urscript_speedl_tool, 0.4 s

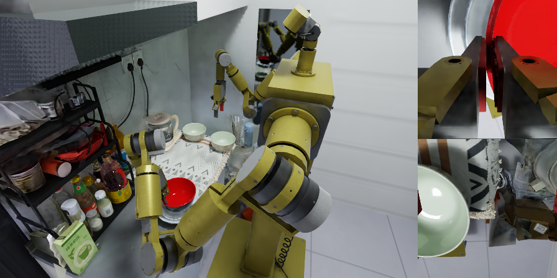R 61 659 1233, -1 100 -1, 40 1 92, 83. L -178 718 594, 13 97 19, 59 -23 77, 4. Camera 830, 0 56 83, 100 0 0

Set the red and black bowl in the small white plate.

speedl(in_tool([0.000, 0.000, 0.000, 0.00, 0.00, 0.00]), a=5) # right
rq_move(0) # right
speedl(in_tool([-0.004, -0.017, 0.033, 0.02, 0.00, -0.02]), a=5) # left
rq_move(255) # left
